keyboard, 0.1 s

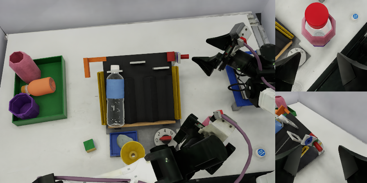R 203 660 469, -80 0 60, 60 0 80, 86. L 177 707 175, 55 61 57, 73 -2 -68, 87. Camera 888, -2 90 44, 100 2 0

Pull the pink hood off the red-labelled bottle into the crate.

-
